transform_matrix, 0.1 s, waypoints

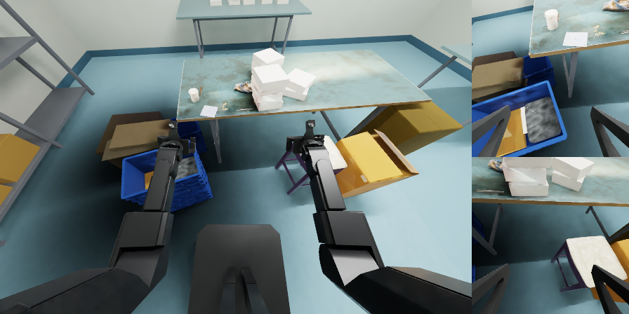R 612 -272 158, 85 -10 -53, -3 -99 13, 99. L 606 275 154, 83 12 -54, 4 -99 -14, 99. Base. Camera 217 23 672, 50 0 -87, 0 -100 0
right matrix: 0.534 -0.030 0.845 0.612 0.098 -0.991 -0.096 -0.272 0.840 0.134 -0.526 0.158; gripper: 0.099
left matrix: 0.553 0.043 0.832 0.606 -0.097 -0.989 0.115 0.275 0.827 -0.144 -0.543 0.154; gripper: 0.099
base: 0.000 0.000 0.000

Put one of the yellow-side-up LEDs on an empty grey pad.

base: 0.020 -0.002 -0.009
